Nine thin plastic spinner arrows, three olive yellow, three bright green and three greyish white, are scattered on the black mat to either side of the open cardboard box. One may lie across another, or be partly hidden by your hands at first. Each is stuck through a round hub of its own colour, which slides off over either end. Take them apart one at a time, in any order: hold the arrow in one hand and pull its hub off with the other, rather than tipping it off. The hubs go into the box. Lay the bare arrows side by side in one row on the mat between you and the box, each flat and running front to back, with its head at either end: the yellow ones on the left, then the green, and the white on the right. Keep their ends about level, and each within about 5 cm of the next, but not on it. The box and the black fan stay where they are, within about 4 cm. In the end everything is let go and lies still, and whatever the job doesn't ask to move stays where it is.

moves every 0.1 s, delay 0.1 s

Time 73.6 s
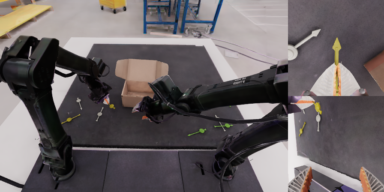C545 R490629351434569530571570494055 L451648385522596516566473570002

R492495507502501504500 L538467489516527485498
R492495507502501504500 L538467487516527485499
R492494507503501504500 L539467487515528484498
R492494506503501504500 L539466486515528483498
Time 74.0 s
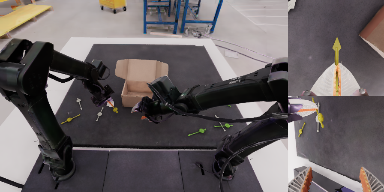C545 R489630351434569530571570494055 L458646379536592516577461551002

R492495506502501503500 L539466486514528483498
R492495506502501503500 L538467484513528482498
R492495506502501503500 L537467485512527483498
R493495506502501503500 L534468486511524483498
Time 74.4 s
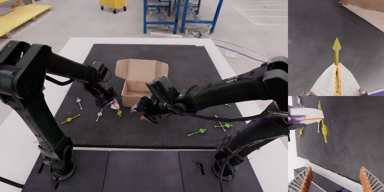C545 R488631352434569530571570494055 L466644373550586509581450531002

R494495505502501503500 L531469487510521485498
R494495505502501504500 L524471491509515488498
R495495505502502504500 L521472492508513489498
R495495505502502503500 L519473492507512489499
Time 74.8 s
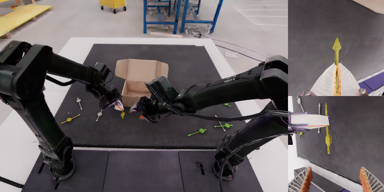C545 R487631352434569530571571495055 L472642370558581503580442517002

R495496504502501503500 L519474492507512490498
R496496504502501503500 L519475491506512490498
R496497504502501502500 L518475490505512490498
R497498503 L517476490505511490498
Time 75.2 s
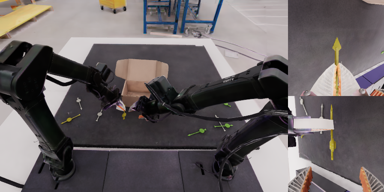C545 R486630353433567531569572495055 L474641368562578501578438510002

R499500502 L516476492505510491498
R500500502 L515478493504508492498
R500499502 L513479495504507493498
R500500502 L511479496504506494498
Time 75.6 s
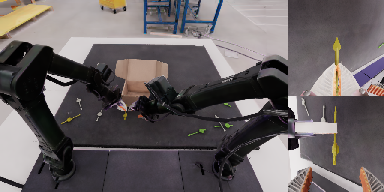C545 R486630353432566532569572495055 L476640367565576498576435505002

L510480496503505494498
L510480496503505495498
L510480497503504495498
L508481498503504495498
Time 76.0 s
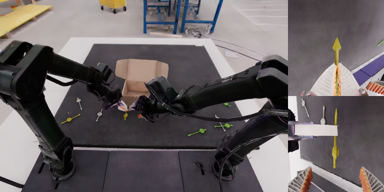C545 R486630353432566532569572495055 L477639366566575497575434503002

L506482501503502496498
L504486503503501497498
L502493502
hold
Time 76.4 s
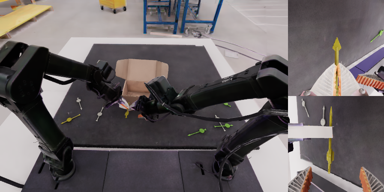C545 R486630354433566532569572495055 L479635366569572497573431500002

hold
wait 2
R496500500
R493501501499501500500
R488502501
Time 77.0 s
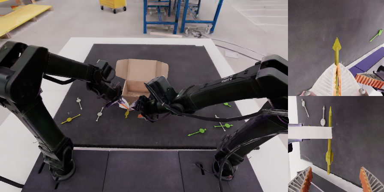C545 R485630354433567532569572495055 L479635366569572497572431500002

R485503501
R489502501
R491503502
R492503503500502501500
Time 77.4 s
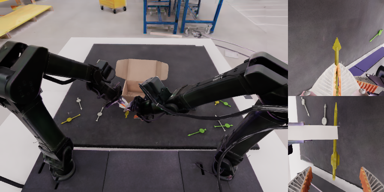C545 R481631354433567532569572495055 L479635366569572497572431500002

R491504503
R494503502
R495502503
R496503504
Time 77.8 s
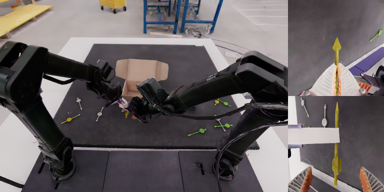C545 R479633355433567532569572494055 L479635366569572497572431500002

R495505504
R496507504
R497504503
R498501502
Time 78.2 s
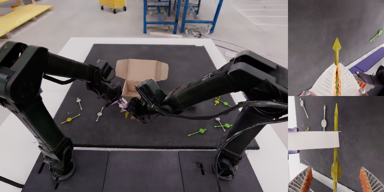C545 R478635356433567532569572493055 L479635366569572497572431500002

R499499502
hold
hold
hold
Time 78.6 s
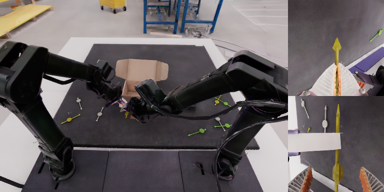C545 R477635356433566533569573494055 L479635366569572497572431500002

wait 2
R501501500499500500460
R501501500499500500460
R501501500499500500465
R501501500500500500484
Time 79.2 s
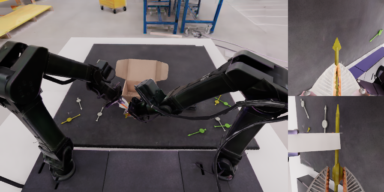C545 R477635356433566533568573494012 L479635366569572497572431500002

R500501499500500500492
R500501499500500500492
R501501499500500500492
hold
R500501492
R500501483
R500501470
R500500458
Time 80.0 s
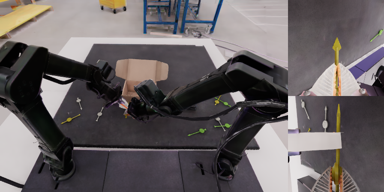C545 R477635355433566534568573493009 L479635366568573497573432500002

R506497452498499498492
R511495453498499497492 L502498502
R525490469497500493492 L500499502501500501498
R539489485497501488492 L498501500501500503498
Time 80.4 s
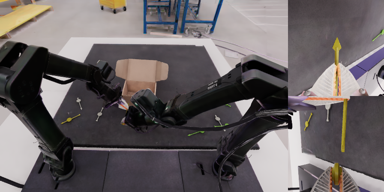C545 R475632342431565532568573496009 L478635365568574496574432500002

R547495505497503482492 L494504498501500507498
R547501517496502478492 L491507497501500511498
R537505528497500477492 L487509496501499514498
R528506530496497478492 L485509495501499516498
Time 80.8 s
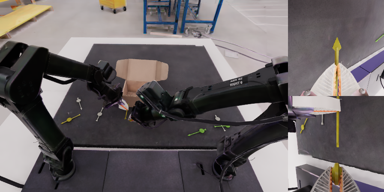C545 R484627345440572535574567491009 L478636365564576497576436499002

R521510529495495479492 L483508494500499517498
R519515527494494479492 L481508494500499517498
R519514526494493480492 L481506494500499517498
R518511526494493481492 L481506494500499517498
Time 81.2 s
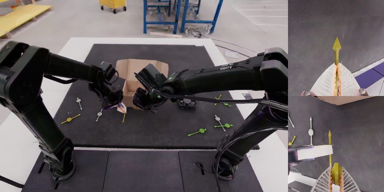C545 R488626360452580535583555487009 L475640364554584497584446498002

R517509527494493481492 L481505494500499518498
R517509526493494481492 L480505494501499518498
R518510526493494481492 L480505495501499518498
R519511525492495481492 L479506494500498518498
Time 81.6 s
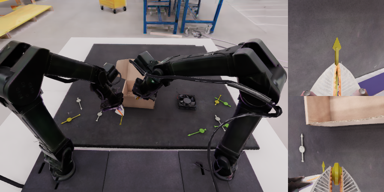C545 R489626374463587533589543487009 L472642362542591498591458497002

R520511525492495481492 L478506494500498518498
R521510525491496480492 L478506494500498518498
R523510525491496480492 L478507494500498519498
R524510526492497479492 L478507493499498519498
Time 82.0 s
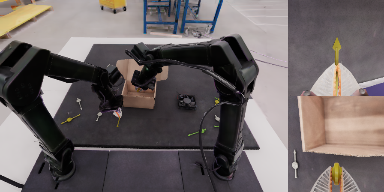C545 R489626388472591530594533487009 L469645361530595499595470496002

R526515524491497478492 L477509492499498519498
R526520522490497477492 L476512492499498520498
R526531514488497476492 L476516492498498520498
R526540507487497476492 L475520491498498520498
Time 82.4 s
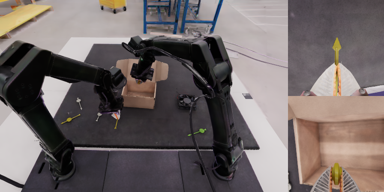C545 R490628402483594529597521486009 L466646360518598501598482496002

R525545496488497479492 L476521491497498518498
R523541489489497482492 L478520491498498515498
R522534487491498486492 L479520491498498513498
R518522488493498489492 L482515493499499510498
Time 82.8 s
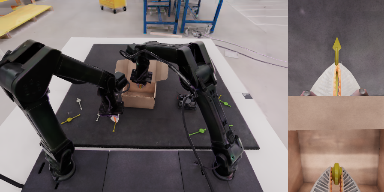C545 R492640406496597523599508486009 L464651359507600499600493497002

R517520489494498491492 L486513496499499508498
R516522488494498492492 L488512497500499507498
R516525488494498492492 L488513497499499507498
R515526488494498492492 L488513496499499506498
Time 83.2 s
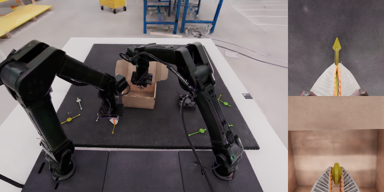C545 R493643405498598522599505486009 L463654358505600499600495497002

R514525490494498493492 L488512496499499506498
R513524490495498493492 L488511495499499506498
R513524490495498493492 L488511495499499506498
R514523490495498493492 L488511495499499506498
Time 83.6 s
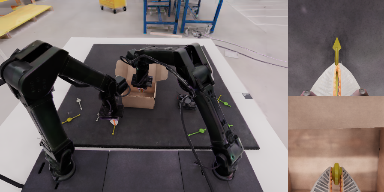C545 R494646405499598521599504486009 L463655358505600499600495497002

R513520490495498493492 L488509495499499506498
R513517490495498493492 L488508495499499506498
R513515489495498493492 L488507495499499506498
R514515489495498493492 L488507495499499506498
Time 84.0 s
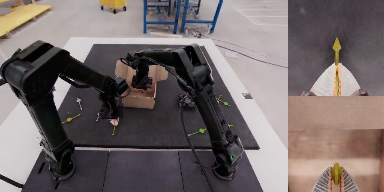C545 R494648405499598522599504486009 L463656359505600500600495497002

R514515489495498493492 L487507495499500507498
R514515489494498493492 L489505495499500506498
R512512490495498494492 L493503497499500504498
R509508492496499496492 L496501498
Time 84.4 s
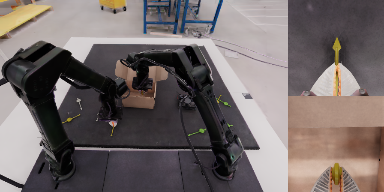C545 R495650404501598520599502487009 L461658358501600499600499498002

R507503494497499497492 L497500498
R505501496 L498500497
R504500497 L499500497
R503500497 L499500497
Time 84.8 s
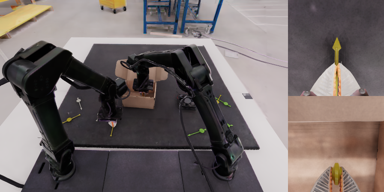C545 R496652403503598519599499488009 L460658358500600500600500498002

R502499498 L499500497
L499500497
L499500497
L499500498
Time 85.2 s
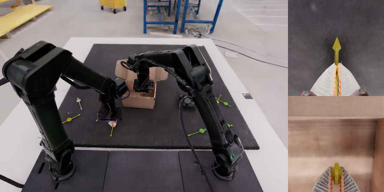C545 R497652403504598517599498488009 L460658358500600499600500498002

hold
hold
hold
hold
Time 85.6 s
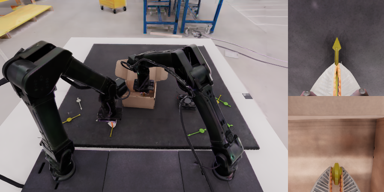C545 R497652403504598517599498488009 L460658357499600499600501498002

hold
R499499501500500501514 L501499500500500500519
R499499501500500501514 L500499500500500500519
R499499501500500501511 L501499500500500500513
R499499500
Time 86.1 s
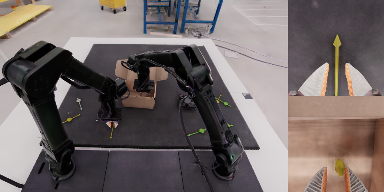C545 R497652403504598517599498488021 L459658357499600498600501498019

R498487500 L501494501
R498475500 L501488501
R498461500 L500482503
R497449502 L500475506
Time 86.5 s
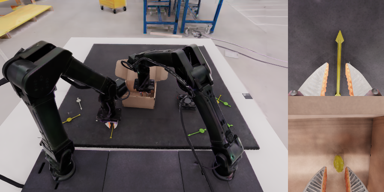C545 R497650403505599516599497488022 L459658356497600496600502497019

R498448500 L502472510503500497500
R498447491501500505500 L497474512504501497500
R498447481501499508500 L493478513503502498500
R498453481501499509500 L492483512502502498500
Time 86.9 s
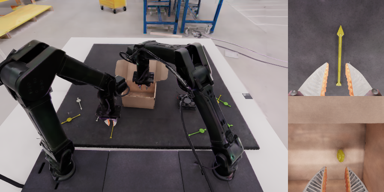C545 R497639403504598517599498488022 L458653356497600496600502497019

R494460471502499515500 L490484515503503498500
R490471463502499520500 L488485517504504497500
R485479456502498525500 L485485519504504497500
R476475463506499531500 L485484520504505497500
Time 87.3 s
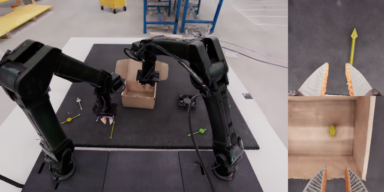C545 R501632392498599513599504489022 L454651358497600495600503497019

R468473467509499535500 L486484521504506497500
R464473467509498536500 L485485520505506497500
R463473467508498536500 L484486520504506497500
R463472467508498537500 L483486519504506498500
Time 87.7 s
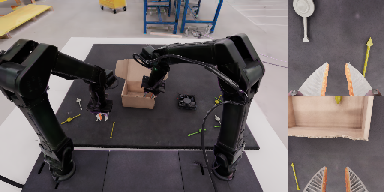C545 R501631377476596514596526489022 L448650361497600495600502495019

R466473481507499529500 L490486517505506498500
R468471483507499528500 L491487516504506498500
R468471484507498527500 L491488515504505498500
R474475478505498526500 L490488517504504498500
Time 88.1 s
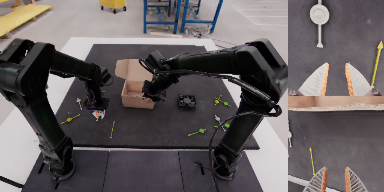C545 R497630368457589517589545490022 L444649364498600495600502491019

R475473486505498522500 L493490514504503498500
R475472490506498521500 L494490513504504499500
R477474490505498520500 L494491512503503499500
R479476487505498519500 L494491513503503499500
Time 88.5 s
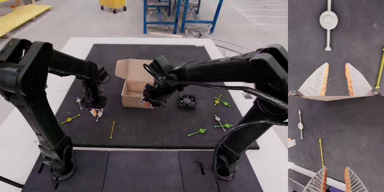C545 R495629362447583517583555490022 L442648366498600496599501490019

R480475489505498518500 L494491512503502499500
R480475491505498517500 L495493511503502499500
R481475492505497516500 L495493510503502499500
R481476491504497516500 L495493511503502499500
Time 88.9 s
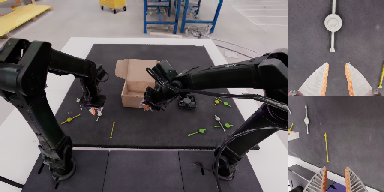C545 R494628359441579518578561491022 L440647367498600496599501489019

R482476490504497516500 L495493512503502499500
R483476492504497514500 L496493511503502499500
R483476496504497513500 L497494510503501499500
R484477498505498512500 L498494509502501499500
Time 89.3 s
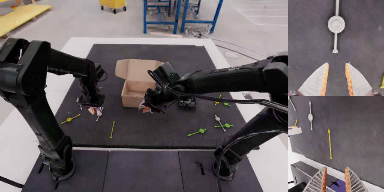C545 R494628356437576518575565491022 L439647367498600496599501488019

R485478498504498511500 L498494509
R486479498504498510500 L498494509503501499500
R486478498504497510500 L498495509503501499500
R487481499504498509500 L499496507
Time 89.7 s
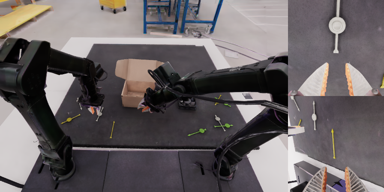C545 R492626356435574518574567491022 L439646368499600497599501487019

R491487500503498507500 L500497506
R495494500502499504500 L501498504
R498498501 L500499503
L500499502
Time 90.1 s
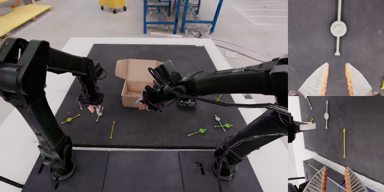C545 R490623356430569519569572495022 L439646369499600498599501487019

L500499502
L501499502
L501499502
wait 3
L500506499500500499512
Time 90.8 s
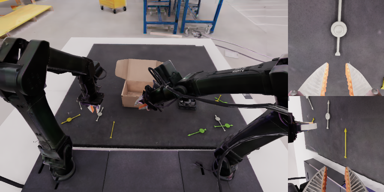C545 R490622356429568519569573495022 L439645369499600498599501486019

L500513497500501499512
L500521494500502500506
L500528491
L500530490499503500500
